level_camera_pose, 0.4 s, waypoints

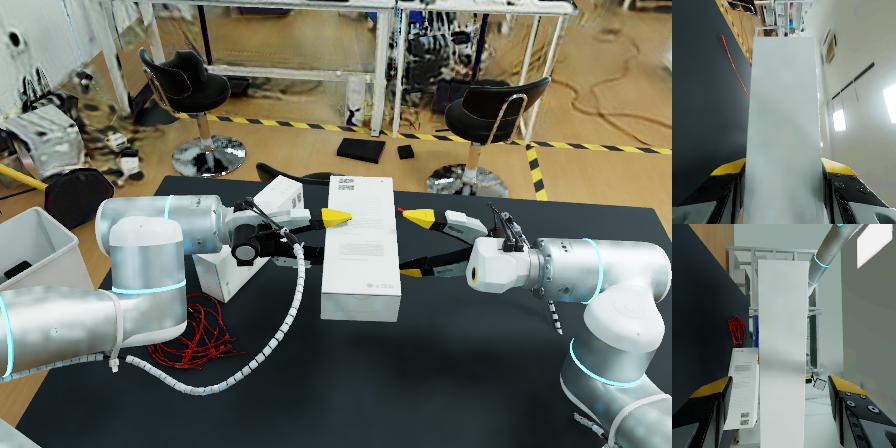R 104 591 602, -100 -4 3, 4 -100 2, 109. L 13 587 613, 100 3 7, 3 -100 3, 76. Camera 792, 0 67 74, 100 0 0
R526648400400496503504400502109 L503647403600503507503400503076

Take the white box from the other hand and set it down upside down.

R527646401400496503504400502110 L502646404600503507503400503040
